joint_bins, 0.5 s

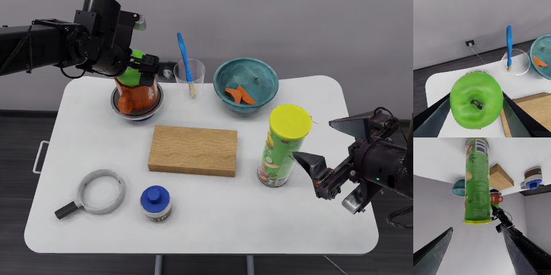R joints 4 47 23 -11 -30 159, 266 -201 220, 66 55 -51, -64 76 0, 87. L joints -18 117 84 -20 -2 0, 500 143 138, 54 -18 -82, -30 -95 1, 80. Camera -33 -27 708, 53 1 -85, 0 -100 -1

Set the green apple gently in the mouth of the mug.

128 128 128 128 128 128 255 128 128 127 129 128 128 255
